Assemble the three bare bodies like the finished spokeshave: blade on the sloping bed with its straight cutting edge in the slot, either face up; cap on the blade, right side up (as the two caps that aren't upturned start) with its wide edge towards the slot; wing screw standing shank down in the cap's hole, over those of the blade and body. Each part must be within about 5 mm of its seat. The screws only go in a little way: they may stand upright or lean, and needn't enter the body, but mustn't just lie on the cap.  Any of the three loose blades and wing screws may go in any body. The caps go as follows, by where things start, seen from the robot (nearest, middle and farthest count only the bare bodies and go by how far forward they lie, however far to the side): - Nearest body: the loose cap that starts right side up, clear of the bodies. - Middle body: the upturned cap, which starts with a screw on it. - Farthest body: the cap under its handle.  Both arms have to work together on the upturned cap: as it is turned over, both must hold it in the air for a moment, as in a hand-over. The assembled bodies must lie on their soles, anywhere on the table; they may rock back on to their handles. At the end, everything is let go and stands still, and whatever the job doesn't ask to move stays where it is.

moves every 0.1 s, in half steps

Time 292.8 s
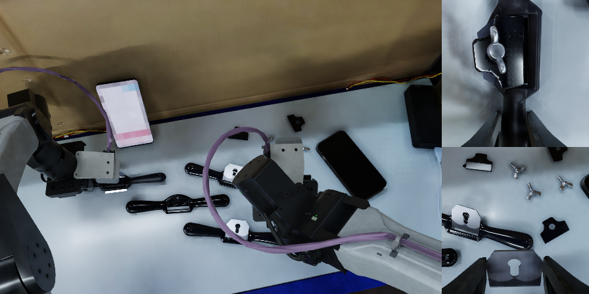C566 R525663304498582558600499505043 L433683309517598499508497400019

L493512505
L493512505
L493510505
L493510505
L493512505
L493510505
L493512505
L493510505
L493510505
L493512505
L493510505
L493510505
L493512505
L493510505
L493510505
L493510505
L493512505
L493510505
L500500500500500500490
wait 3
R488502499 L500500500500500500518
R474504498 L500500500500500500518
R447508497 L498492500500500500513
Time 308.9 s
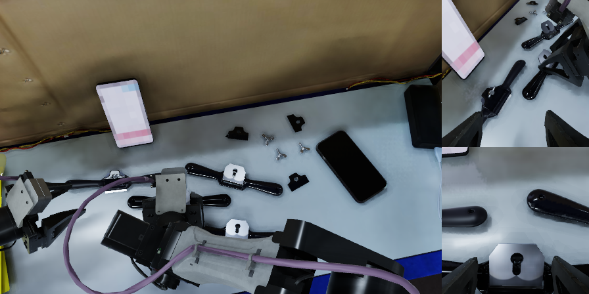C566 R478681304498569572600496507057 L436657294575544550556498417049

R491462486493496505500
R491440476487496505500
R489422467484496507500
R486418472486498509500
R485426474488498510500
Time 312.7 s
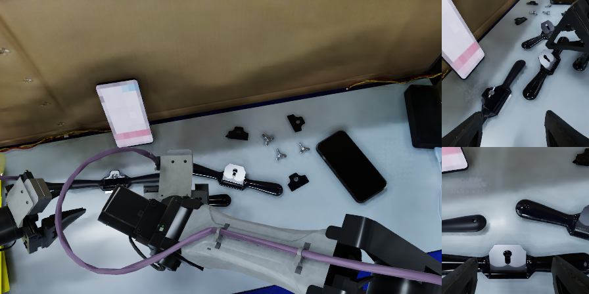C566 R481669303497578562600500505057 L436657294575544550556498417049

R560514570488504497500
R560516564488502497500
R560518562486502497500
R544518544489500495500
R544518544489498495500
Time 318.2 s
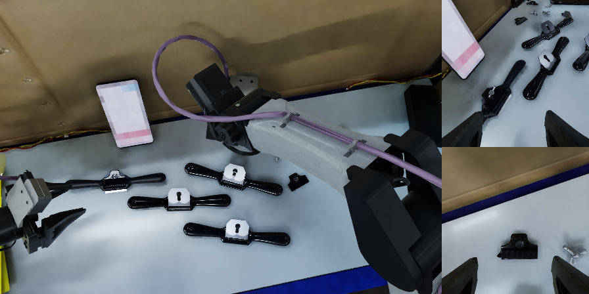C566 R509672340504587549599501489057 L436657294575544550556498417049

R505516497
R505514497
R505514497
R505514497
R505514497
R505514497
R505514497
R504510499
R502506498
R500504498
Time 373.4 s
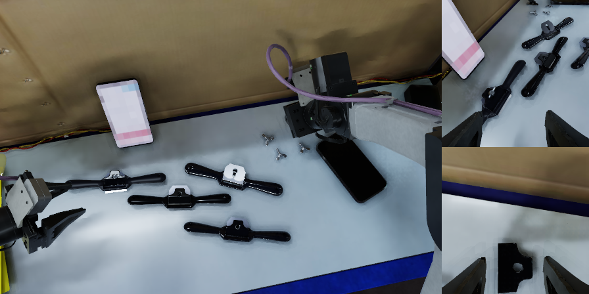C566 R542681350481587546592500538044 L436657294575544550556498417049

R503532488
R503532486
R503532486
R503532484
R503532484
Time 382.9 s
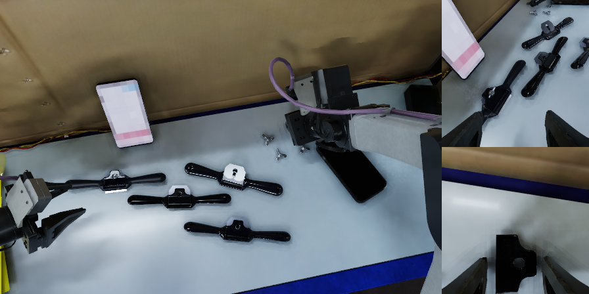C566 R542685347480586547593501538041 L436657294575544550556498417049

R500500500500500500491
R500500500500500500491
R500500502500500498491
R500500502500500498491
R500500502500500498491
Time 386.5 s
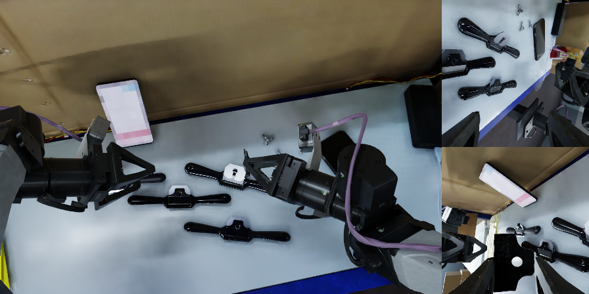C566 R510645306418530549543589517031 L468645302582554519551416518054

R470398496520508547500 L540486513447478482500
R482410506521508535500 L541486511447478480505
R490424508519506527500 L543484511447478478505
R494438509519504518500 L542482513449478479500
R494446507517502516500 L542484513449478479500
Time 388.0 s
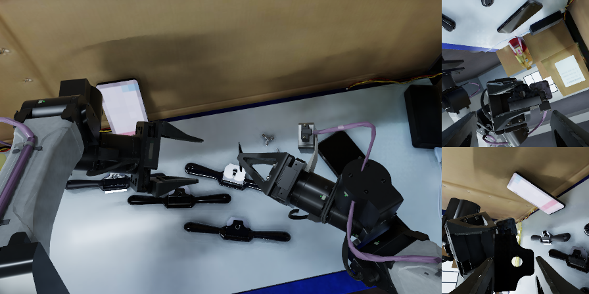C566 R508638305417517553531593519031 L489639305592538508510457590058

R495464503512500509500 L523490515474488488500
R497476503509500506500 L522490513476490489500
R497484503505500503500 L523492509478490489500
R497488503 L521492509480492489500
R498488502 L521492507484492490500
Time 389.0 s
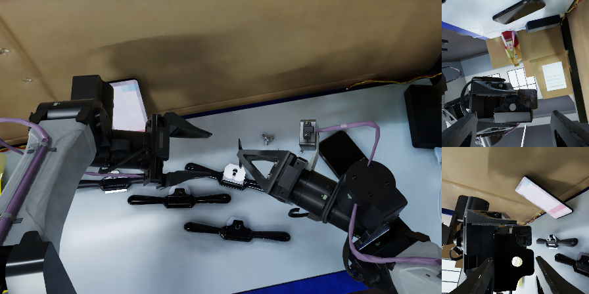C566 R507634306417512554529593523031 L493638307594533509498478597058

R497490503 L506488499
R497490503 L506488499
R497490503 L506488499
R497490503 L506488499
R499490504 L506488499
R499492504 L506488499
R500492502 L506488499
R500494502 L504490499
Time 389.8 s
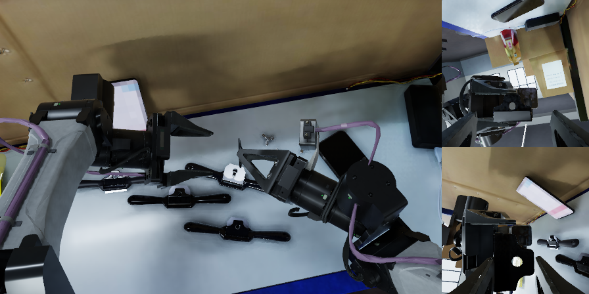C566 R507634306417512554528593523031 L493637307594532510498476597058

R500494502 L502496498
R500494502
R500494502
R500494502
R500494502
R500494502
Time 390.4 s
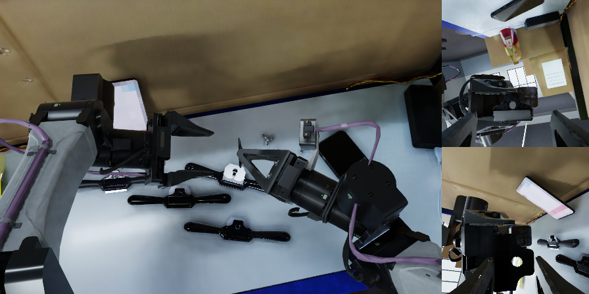C566 R507634306417512554528593523031 L494637307594532510498476597058

R500494502
hold
hold
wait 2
L508498500
L516496499
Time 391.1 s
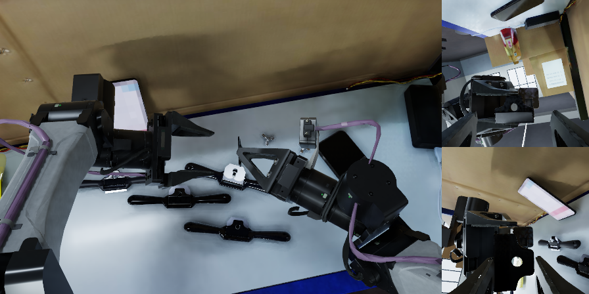C566 R507633306417511554528593524031 L494637307594532510498476597058

L531494499
L534492501
L534492503500498498500
L527494508
L514498511
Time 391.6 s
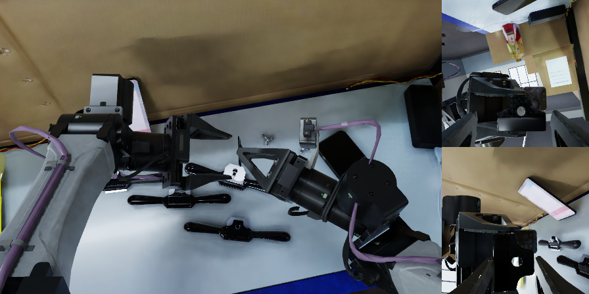C566 R507633306417511554528593524031 L501635305595531509499477597058

L510498512
L510496510
L515496507
L517496506
L511498506
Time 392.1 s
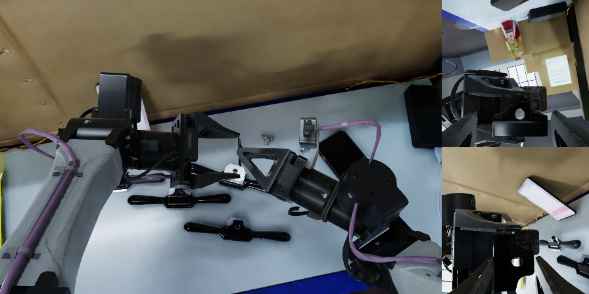C566 R507633306417511554528593524031 L504635305595530509498477597058

L507500508
L504500509
L503502507
L503502507
L499502506
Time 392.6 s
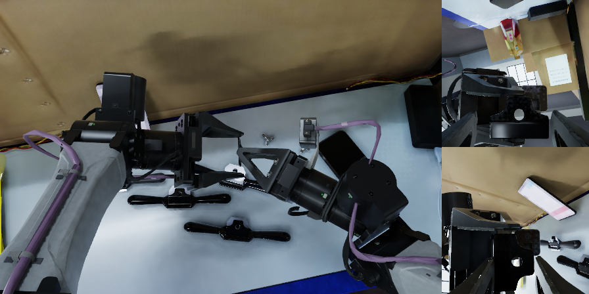C566 R507633306417511554528593524031 L505634305595530509498478597058

L498504508
L498504508
L498504508
L496504507
L497504505
L499504506
L497504505
L497504505
L497504505
L497504505
L497504505
L497504505
L499504506
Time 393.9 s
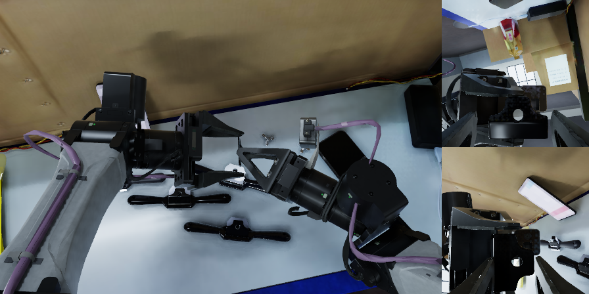C566 R507633306417511554528593524031 L505634305595530509498478597058

L499504506
L499502504
L499502504
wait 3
L499502504
L499500506
L499500506500500502495
L499500504500500500495
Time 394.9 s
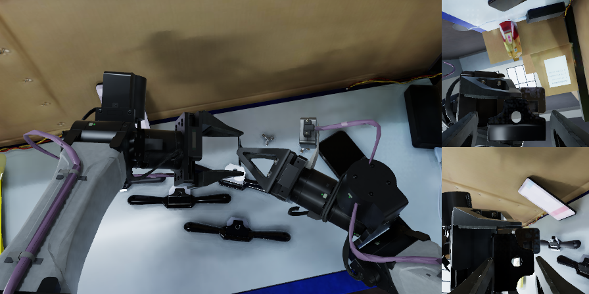C566 R507633306417511554528593524031 L505634306595531510498477597055

L499500506500500500491
L499500506500500500491
L499500504500500500491
L499500504498500500491
L500500502498500500491
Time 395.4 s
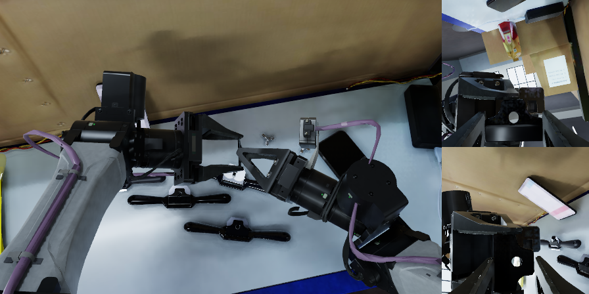C566 R507633306416511554528593524031 L505634306595531510497476597044

L500500502498500500491
L500500502498500500495
L500500502498500500495
L500500502498500500495
L500500502498500500506
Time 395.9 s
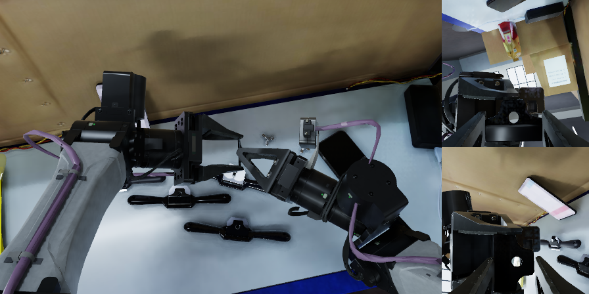C566 R507633306416511554528593524031 L505634306595531510497476597043

hold
hold
hold
hold
hold
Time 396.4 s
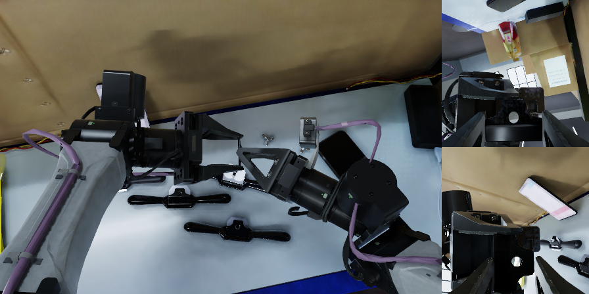C566 R507633306416511554527593524031 L505634306595531510498476597043

hold
hold
hold
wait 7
R500502500500500500520
R500502500500500500520
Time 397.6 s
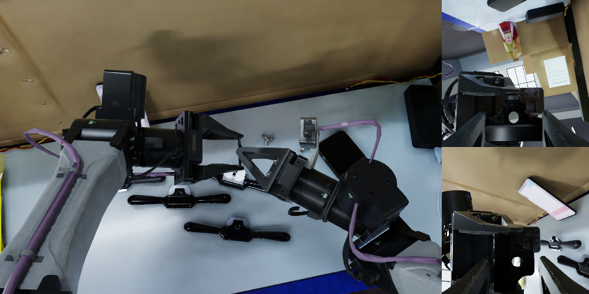C566 R507633306417511554528593524043 L505634306595531510497477597043

R500502500500500500513
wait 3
R507500495
R514500491
R534498477
R553500464
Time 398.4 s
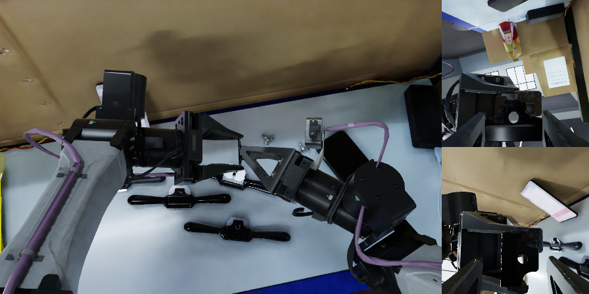C566 R510631305417509555527593526050 L505635306595531510497478597043

R561514466500498492500
R559530474501494484500
R553554493502492470500 L500502500503502503500
R548572504505492460500 L500504500507504506500
R543578511510490453500 L500514502515510516500
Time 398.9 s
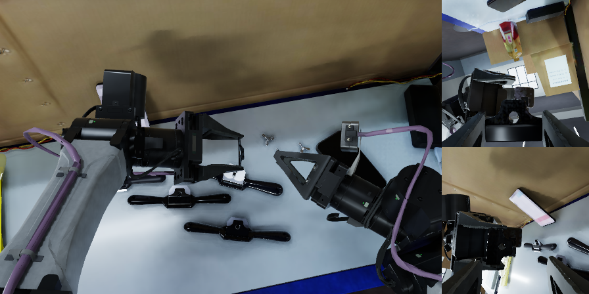C566 R523634305420515558538587531050 L505634306595531509499475597043

R539576517515488450500 L497524505522514523500
R540570525519486449495 L497536503528518531500
R541562529522486447495 L498544498531522535500
R541560527524486448495 L497548495532524540500
R541560527524486448500 L494548499534524540500
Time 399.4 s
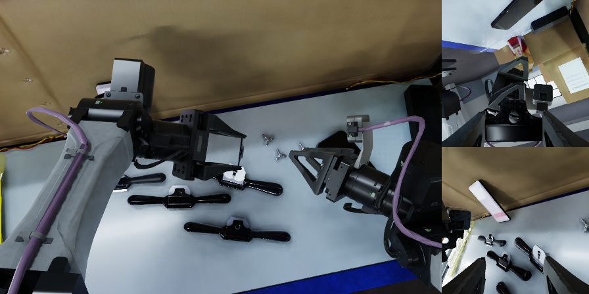C566 R532645312425532558562566543044 L506637308590543505515458589043

R544562526523488450500 L492548498534524542500
R543562528521488449500 L492550500534524542500
R545560530523490450500 L491550502536524543500
R548560535524490448500 L491550504536524543500
R552560536524492448495 L489548506536524543500
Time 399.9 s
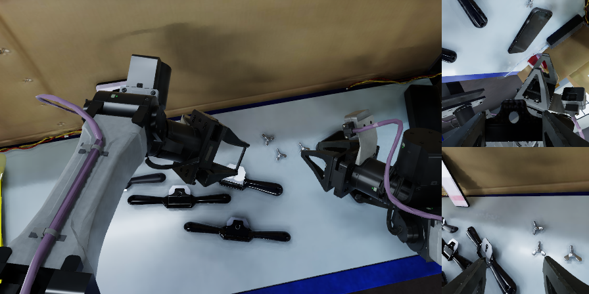C566 R541656318434545560575538554043 L506643308580560504537445575043

R554560536524494448495 L488546508538524543500
R552556536523494450495 L486546509538524541500
R549554537523494452500 L485544511540522541500
R540538533521494460500 L485544511540522541500
R531526527519496469500 L485544511542522544500
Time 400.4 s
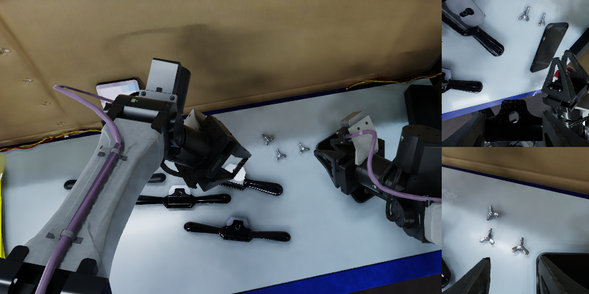C566 R550666324446554564579508560037 L506650308567574506559442557043

R519510518512498482500 L485536511544524542500
R512506513506500489500 L482528515546524541500
R507504508 L482522517548522541500
R505504505 L481518520548522541500
R503506503 L483518521548522541500
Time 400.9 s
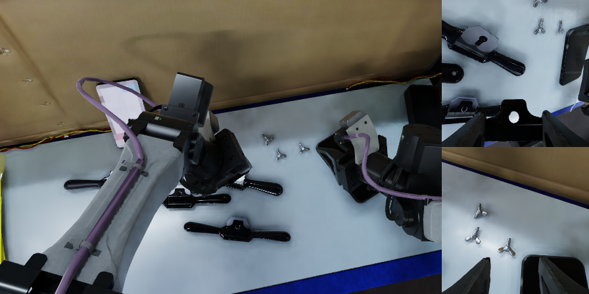C566 R551666326449554567579499561037 L506657308552585512578447534043

R504506501 L482518525549522539500
R502506500 L480518524551522540500
R502506500 L482516527551522540500
R502506500 L483512529553522540500
R502506500 L485508532553522540500
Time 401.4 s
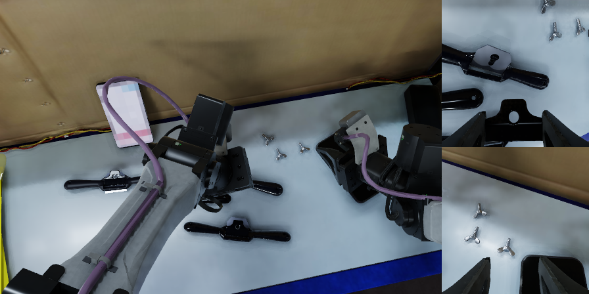C566 R551666326449554567579499561037 L506663307537590524591460509043

R502506500 L483508533553522538500
R502506500 L484506535553520538500
R502506500 L484502535554520536500
R502504498 L486496536550518533500
L486488536545514528500
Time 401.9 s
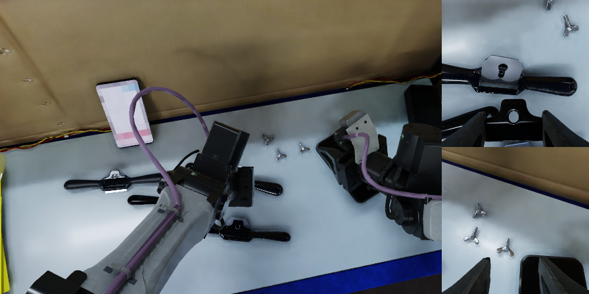C566 R551667326449555567579499561037 L506669307527590535596476488043

L488484538544512526500
L488484534544510524500
R500504498 L489486530540510523500
R500504498 L490482528537508520500
R498504498 L491478531535506518500
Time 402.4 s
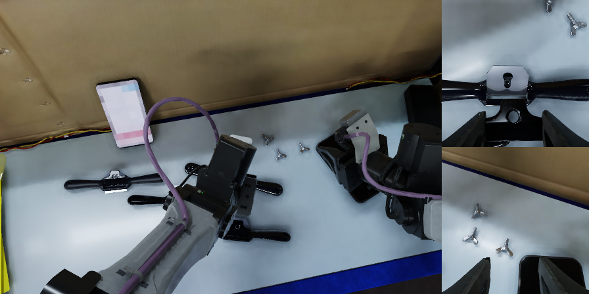C566 R552666326449554567579499561037 L506672308521586546596490476043

R498504498 L492476529528502512500
R498504498 L491476523523498509500
R498504498 L491474523519496506500
R499506496 L492476519518494504500
R499506496 L493478515516494503500
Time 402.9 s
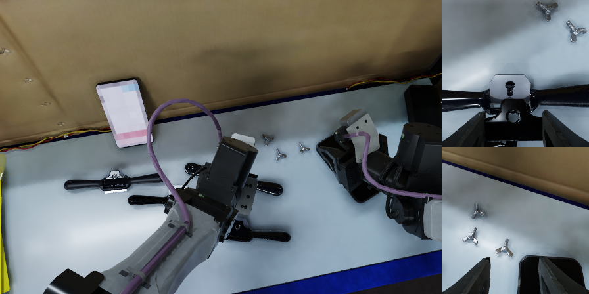C566 R552666326449555567579499561037 L506672310519584551596495472043

R499504496 L491480514514494503500
R498504498 L491480512513494505500
R498504498 L491480512513494505500
R498504498 L491480512513494505500
L491480512514496503500
L491480512514496503500
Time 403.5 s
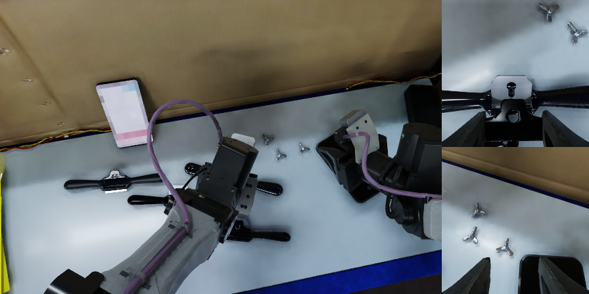C566 R552667326449555566579499561037 L506672310518583552596496472043

L493480513512496503500
L495480513512496503500
L495480511510496502500
L495482511510496502500
L495482511510496502500
L495482511510496502500
L495482511510496502500
L495482511510496502500
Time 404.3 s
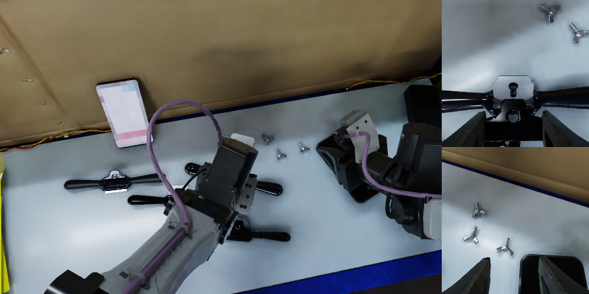C566 R552667326449555566579500561037 L505671310518583553596497473043

L495482511510496502500
L498482510508498500500
L498486508506498499500
L500494502
hold
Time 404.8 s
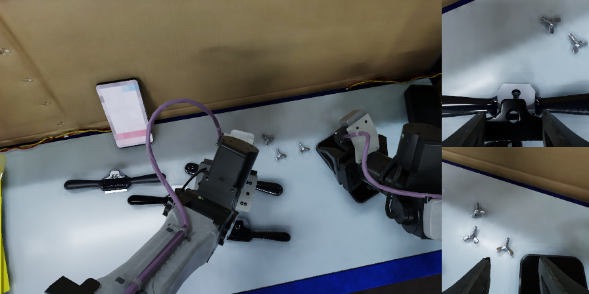C566 R552667326449555566579500561037 L505669312517581556596498474043

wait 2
L500508500496500501500
L502512500491500502500
L505520503485498505500
L507526506480498506500
L509532504478498506500
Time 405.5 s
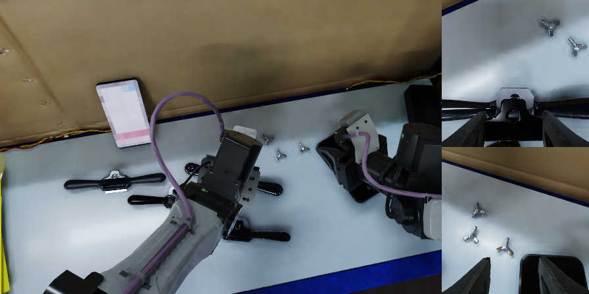C566 R552667326449555566579500561037 L506669313516582555597499474043

L503538495478498506500
L500540492481498504500
L499538494483500502500
L501536496485500501500
L502532498487500501500
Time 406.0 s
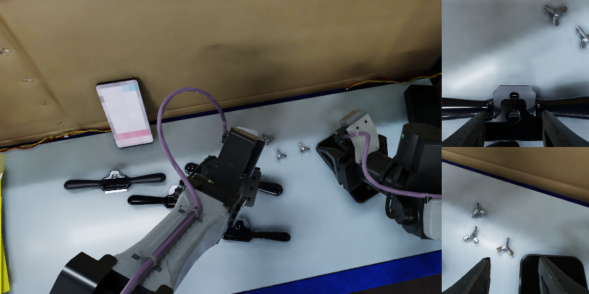C566 R552667326449555566579500561037 L506673313513586549597500474043

L502528500490500500500
L502524500492500500500
L502520500492500498500
L500518500492498498500
L502518500492500498500
L502518500494500499500
L502518500494500499500
L500518500492498500500
L500518500494498499500
L500518500494498499500
L500518500494498499500
L500518500492498498500
L500518500494498499500
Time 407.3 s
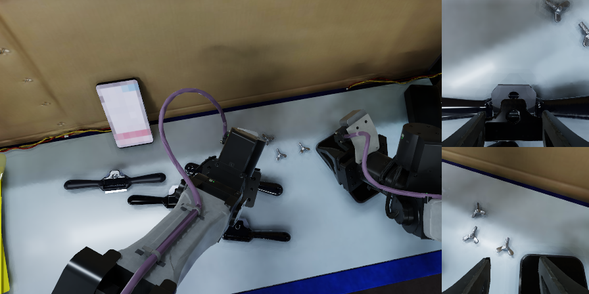C566 R552667326449555566579500561037 L506674313513587548597499474043

L502516500494500499500
L502512500
L502512502
L502512500
L504512501
L504512501
L502512502
L502512502
L502512502
L504512501
L502510502
L502510502
L502510502
L504510501
L504510501
L502510500
L502508502
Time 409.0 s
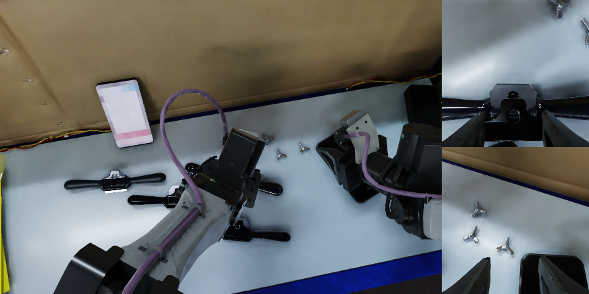C566 R552667326449555566579500561037 L506675313513587547597499474043

L502506502
L502508502
L502510502
L501516504
L501522506
L502522511
L503518513
L504512517
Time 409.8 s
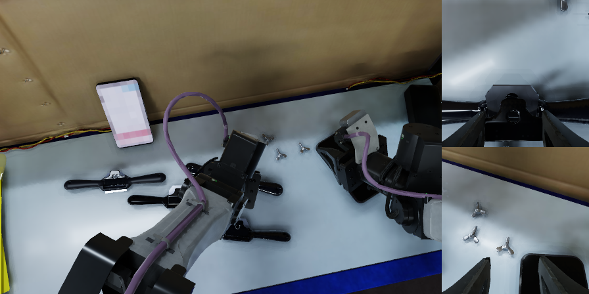C566 R552667326449555566579500561037 L506679313513588545597499474043

L504508521
L503510523
L502512521
L501512516
L499510512
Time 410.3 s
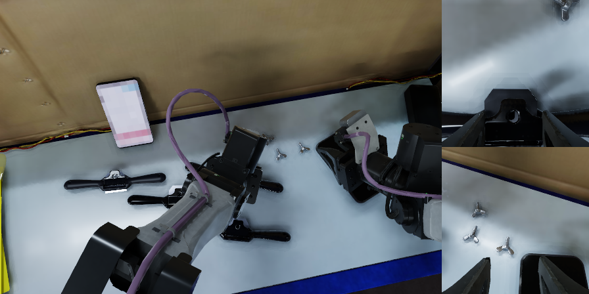C566 R552667326449555566579500561037 L507680316513588546597499475043

L500508510
L498506508
L498506508
L499506506
L497506505
L497506505
L497506505
L497506505
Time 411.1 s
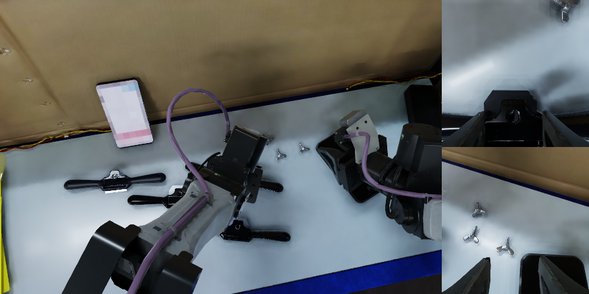C566 R552667326449555566579500561037 L508680316513588546597499475043

L497506505
L499506506
L499504504
L499504504
L499504504
L499504504
L499504504
L499504504
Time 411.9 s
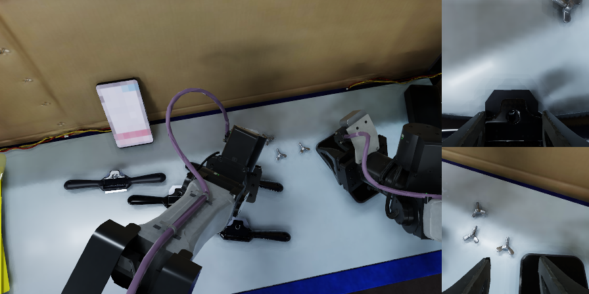C566 R552667326449555566579500561037 L507680316513588546597499475043

L499504504
L499504504
hold
hold
hold
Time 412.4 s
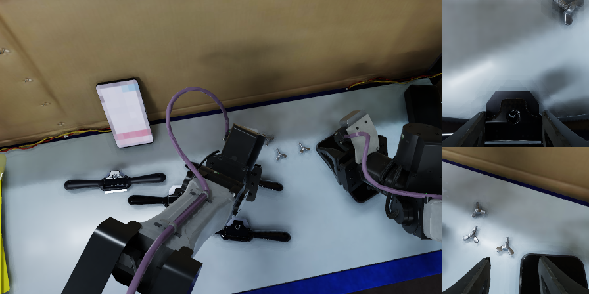C566 R552667326449555566579500561037 L507681317513588546597499475043

hold
L498500500
L496500499
hold
hold
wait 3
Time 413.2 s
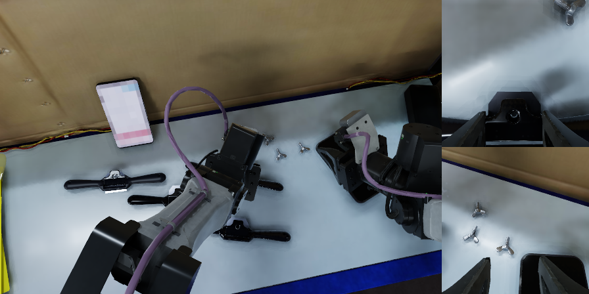C566 R552667326449555566579500561037 L507681317514588546597498474043

L498502498500500502515
L500502498500500502515
L500502498500500502510
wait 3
L502500498
L502498500
L503494507
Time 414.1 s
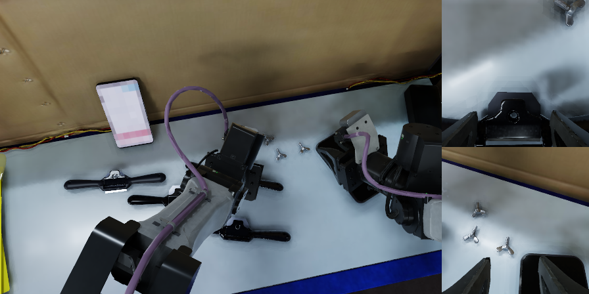C566 R552667326449555566579500561037 L507680317514588546597499474057

L504488511
L503472507
L500458500
L495446485
L493432476
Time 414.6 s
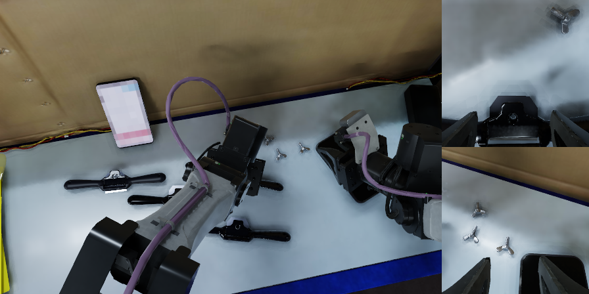C566 R552667326449555566579500561037 L508678318513589544597499474057

L493428476
L494434478
L494460482
L494480482
L495488487
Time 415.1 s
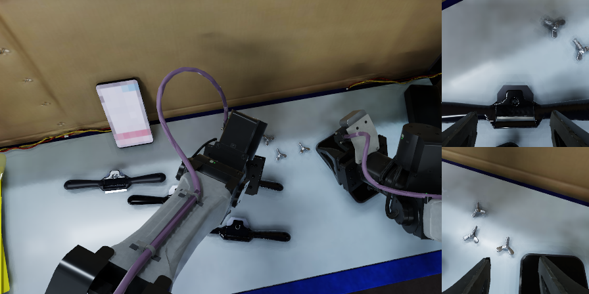C566 R552667326449555566579500561037 L507669316513588545597499474057

L496488489
L496488489
L498486491
L498486491
L498486491
L498486491
L498486491
L498486491
L498486491
L498488491
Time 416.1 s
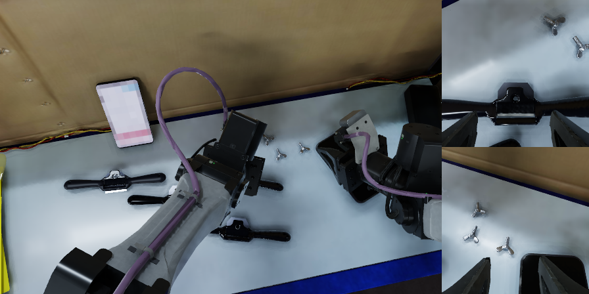C566 R552667326449555566579500561037 L506669316513588545597499474057

L497492493
L499498496
L499502496
hold
hold
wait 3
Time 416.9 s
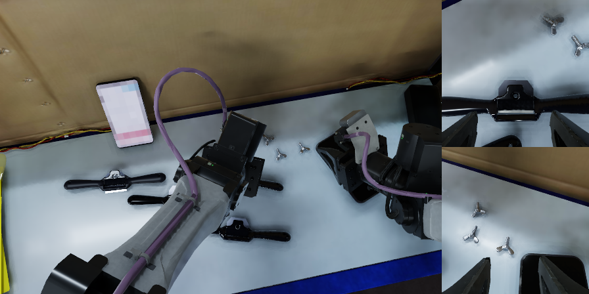C566 R552667326449555566579500561037 L506668315513588545597499474057

hold
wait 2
R496508501500504500500 L490488500
R490514500500510500500 L478478497
R481530502500522500500 L455466492503502497500
R474536505502532500500 L436458486503508495500
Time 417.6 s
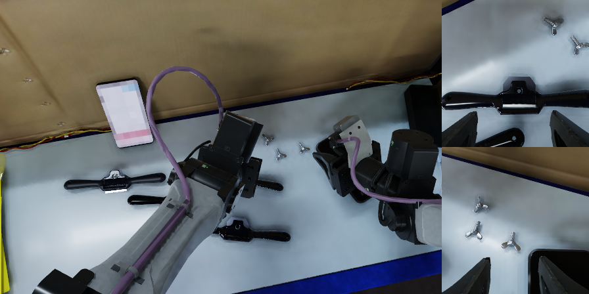C566 R549672324452557566581501558037 L503664314513587547597499475057

R481528512506534501500 L433464488503510495500
R493512521510534502500 L434478486508518493500
R504494529514530503500 L436492482512528490500
R502488529514526503500 L439502481515532489500
R504488521512518503500 L437494490522536484500
